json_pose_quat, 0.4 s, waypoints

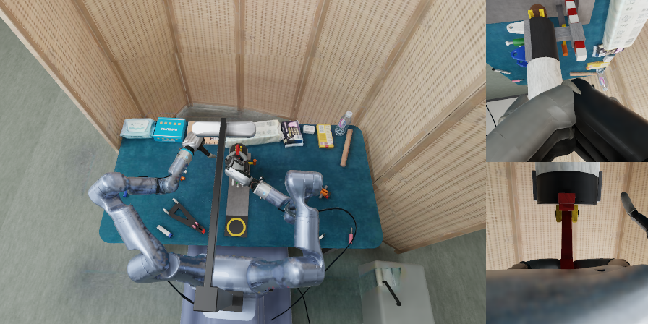R 435 -2 400, 100 0 -6, 0 100 0, 11, tips -8 105 111, -23 113 142, -29 85 92, -45 83 82, -60 78 70. L 513 108 312, 11 -77 -63, 99 2 16, 90, tips 0 72 136, 12 151 145, 19 65 66, 34 65 59, 50 71 53. Camera -83 -48 1322, 46 2 -89, 5 -100 0
{"right": {"position": [0.435, -0.002, 0.400], "rotation": [0.684, 0.000, 0.729, -0.002], "gripper": 0.011, "thumb": [-0.008, 0.105, 0.111], "index": [-0.023, 0.113, 0.142], "middle": [-0.029, 0.085, 0.092], "ring": [-0.045, 0.083, 0.082], "little": [-0.060, 0.078, 0.070]}, "left": {"position": [0.513, 0.108, 0.312], "rotation": [0.353, 0.656, 0.620, -0.246], "gripper": 0.090, "thumb": [0.000, 0.072, 0.136], "index": [0.012, 0.151, 0.145], "middle": [0.019, 0.065, 0.066], "ring": [0.034, 0.065, 0.059], "little": [0.050, 0.071, 0.053]}}

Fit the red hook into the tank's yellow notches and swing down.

{"right": {"position": [0.420, -0.003, 0.385], "rotation": [0.781, 0.001, 0.625, 0.002], "gripper": 0.000}, "left": {"position": [0.512, 0.107, 0.313], "rotation": [0.353, 0.656, 0.620, -0.247], "gripper": 0.095, "thumb": [0.000, 0.073, 0.135], "index": [0.012, 0.150, 0.145]}}
